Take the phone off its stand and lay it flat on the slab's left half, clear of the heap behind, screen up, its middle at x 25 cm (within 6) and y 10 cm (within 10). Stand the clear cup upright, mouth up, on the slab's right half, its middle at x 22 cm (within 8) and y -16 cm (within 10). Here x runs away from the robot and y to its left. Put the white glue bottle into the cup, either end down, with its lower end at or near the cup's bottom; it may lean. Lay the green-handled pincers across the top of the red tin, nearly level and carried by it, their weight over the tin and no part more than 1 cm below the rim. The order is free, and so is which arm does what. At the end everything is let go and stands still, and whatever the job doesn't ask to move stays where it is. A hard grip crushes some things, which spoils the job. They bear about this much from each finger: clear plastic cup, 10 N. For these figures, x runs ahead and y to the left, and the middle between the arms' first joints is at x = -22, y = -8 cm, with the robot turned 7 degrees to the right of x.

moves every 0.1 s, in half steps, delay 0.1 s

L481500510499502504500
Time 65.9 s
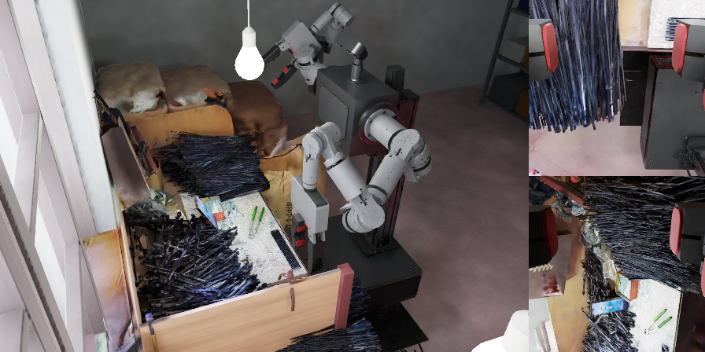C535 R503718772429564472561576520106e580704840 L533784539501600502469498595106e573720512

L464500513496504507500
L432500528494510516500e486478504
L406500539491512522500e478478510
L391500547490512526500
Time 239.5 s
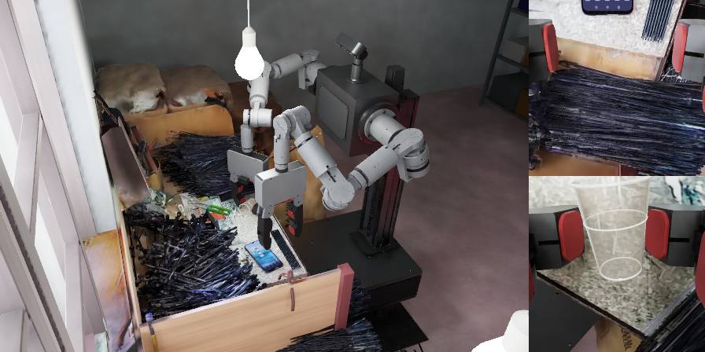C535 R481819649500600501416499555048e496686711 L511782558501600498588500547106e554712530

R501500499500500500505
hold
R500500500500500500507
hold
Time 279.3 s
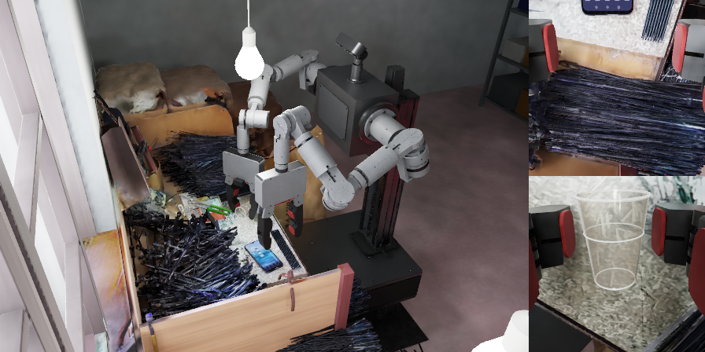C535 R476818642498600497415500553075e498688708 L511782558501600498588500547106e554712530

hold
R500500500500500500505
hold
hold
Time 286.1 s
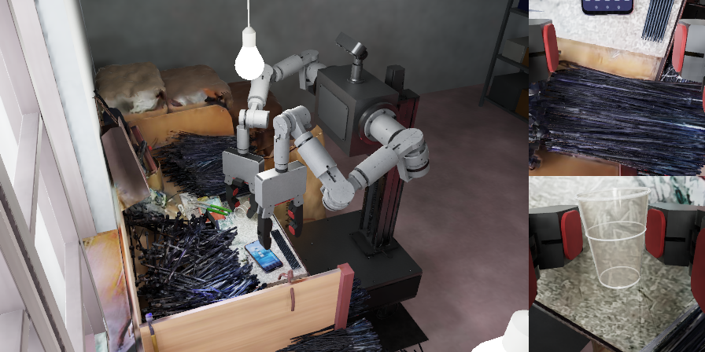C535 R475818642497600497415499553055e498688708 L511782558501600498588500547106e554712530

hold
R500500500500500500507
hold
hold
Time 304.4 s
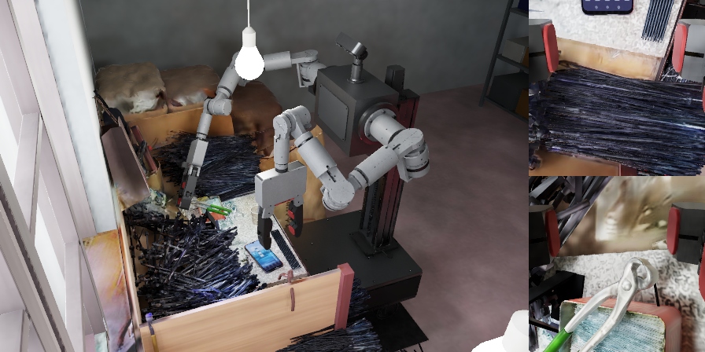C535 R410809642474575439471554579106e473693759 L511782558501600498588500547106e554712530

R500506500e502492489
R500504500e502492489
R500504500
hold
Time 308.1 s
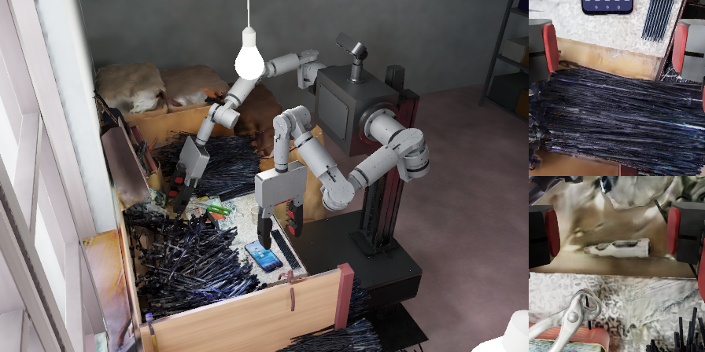C535 R401810649457589483462500593106e490688718 L511782558501600498588500547106e554712530

R499506501
R500504500
R499504499
hold
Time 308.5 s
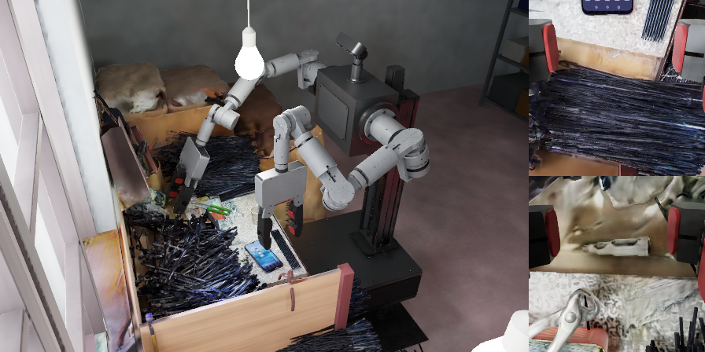C535 R400811650457589483462500593106e489689718 L511782558501600498588500547106e554712530

R500504500
R500504500501498501500
R500506500
R500506500
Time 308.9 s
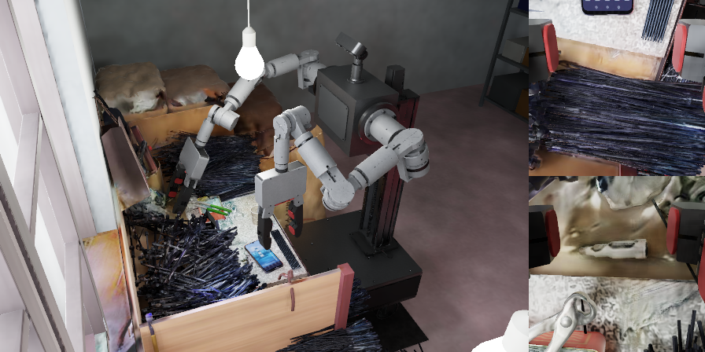C535 R400812650457589483462499593106e489690718 L511782558501600498588500547106e554712530

R500506500e492506509
R497504500e492506509
R497502503
R500502500
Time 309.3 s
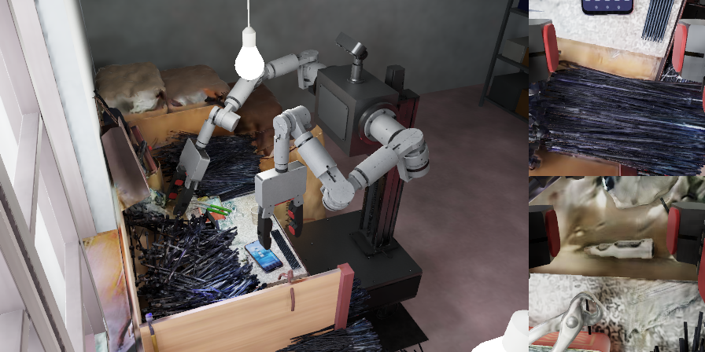C535 R400812649457588483461499592106e489691718 L511782558501600498588500547106e554712530

R500504500
R499506501501498501500
R500506500
R499504499
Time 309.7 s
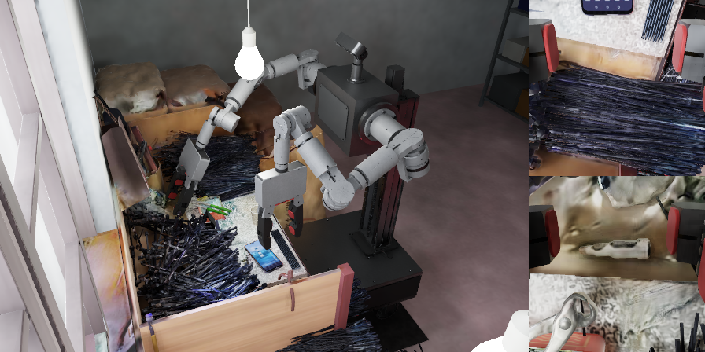C535 R400813649456588483461498592106e489691718 L511782558501600498588500547106e554712530

R499504499
R500504500
R500504500
R499504499
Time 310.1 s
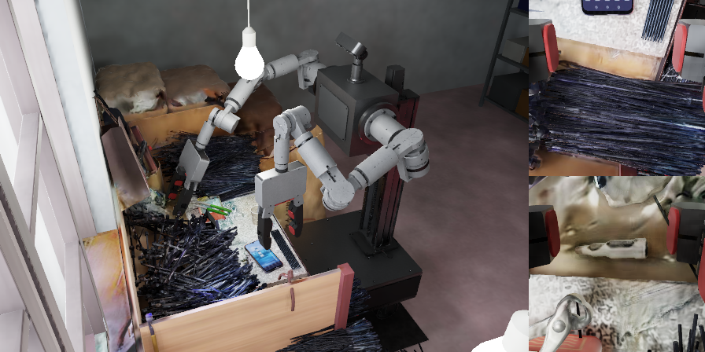C535 R399814650456588484461498592106e488692718 L511782558501600498588500547106e554712530

R500506500e493502507
R499506501499498501500e494500510
R497504503
R497502500
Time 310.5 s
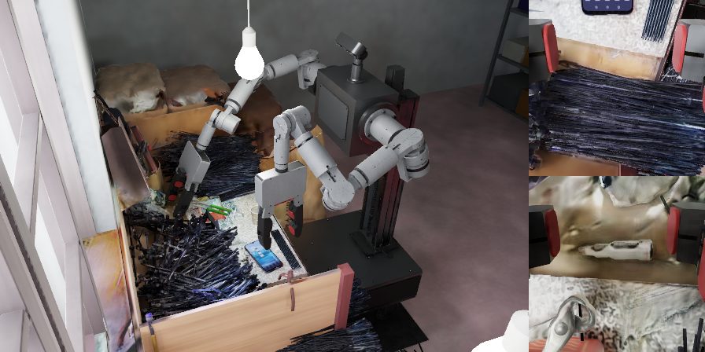C535 R400816649456588483460498591106e488693719 L511782558501600498588500547106e554712530

hold
R501504499
R500506500
R500506500
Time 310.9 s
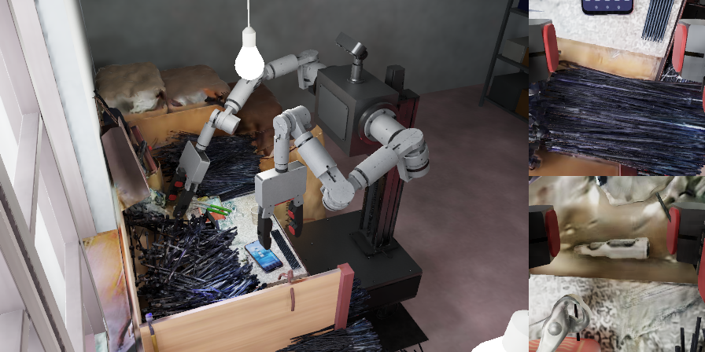C535 R399816650456588483460498592106e488693719 L511782558501600498588500547106e554712530

R500504500
R500504500
R500506500
R500506500
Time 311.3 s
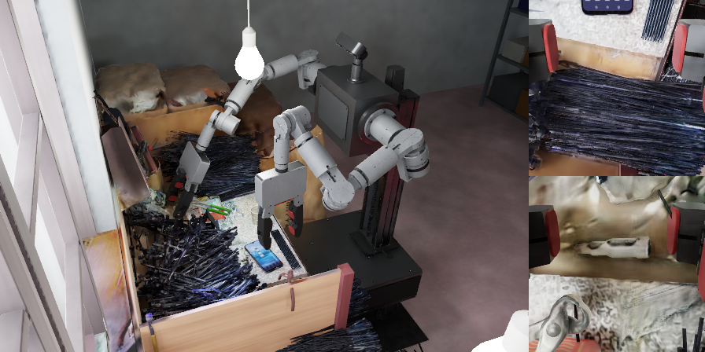C535 R399817650456588482460498592106e488693719 L511782558501600498588500547106e554712530

R500504500
R501504499
R501504499
R500506500e495512506
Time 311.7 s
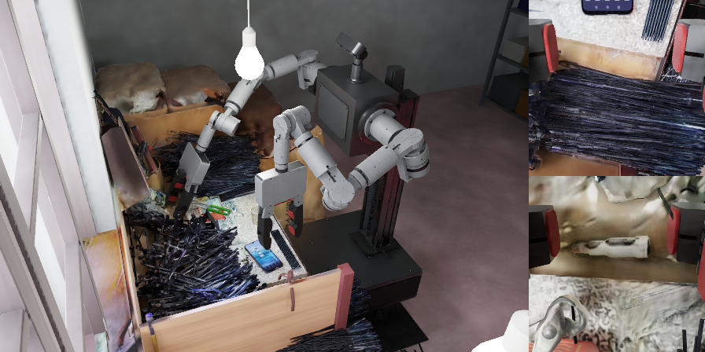C535 R399818650456588483460498592106e488694719 L511782558501600498588500547106e554712530

R500506500e495512506
R500506500
R500506500
R501506499
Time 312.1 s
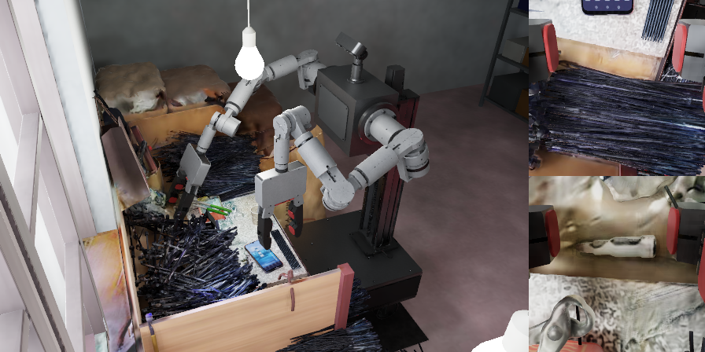C535 R400819649456588482460499592106e487695719 L511782558501600498588500547106e554712530

R500504500
R500504500
R500504500
R500506500
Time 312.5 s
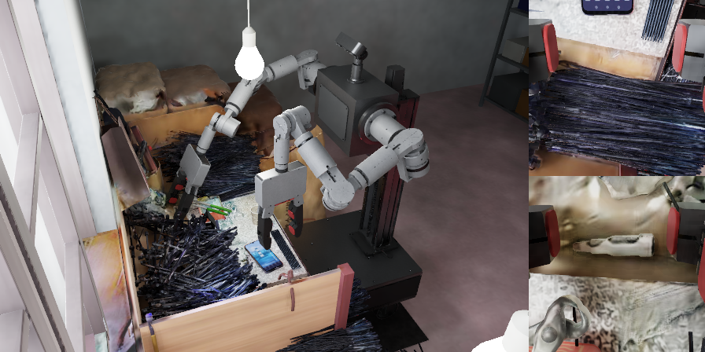C535 R400820650456588482460498592106e487696719 L511782558501600498588500547106e554712530

R500506500
R501504499
R501504499
R500506500
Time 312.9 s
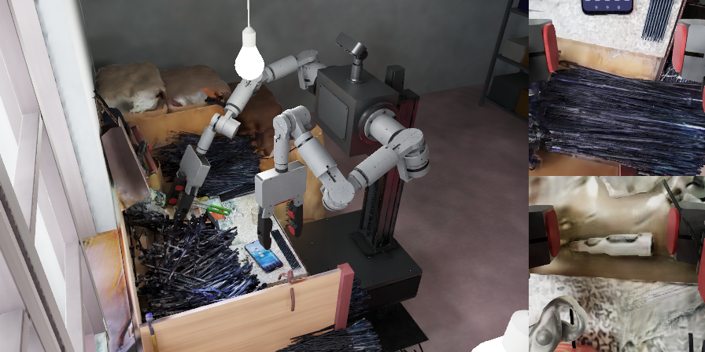C535 R399821650456588483460498592106e487696719 L511782558501600498588500547106e554712530

R500504500
R500504500
R499504499e496512504
R500506500e496512504
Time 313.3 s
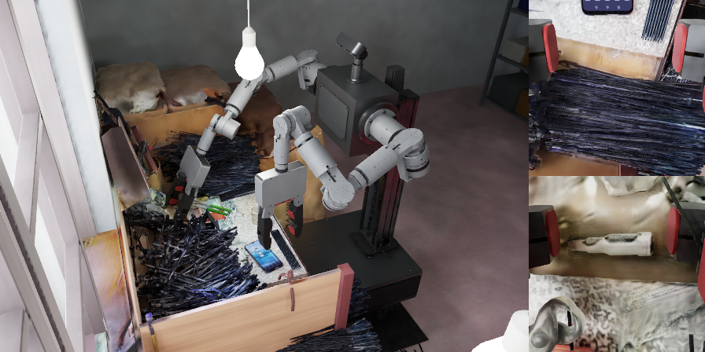C535 R399822650456588483460498592106e487697719 L511782558501600498588500547106e554712530

R500506500
R501506499
R500500500
R500500500
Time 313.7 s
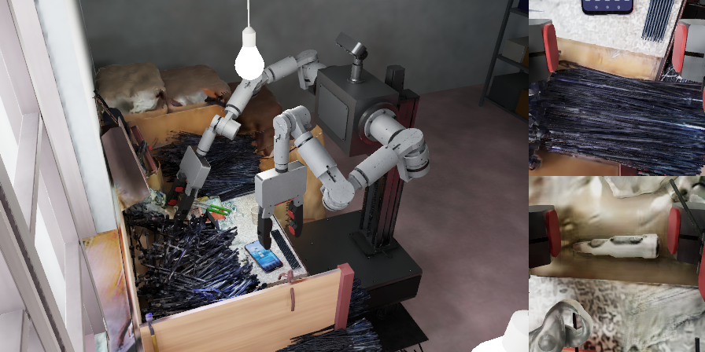C535 R399822649456588482460498591106e487698720 L511782558501600498588500547106e554712530

R500498500
R501496501
hold
hold
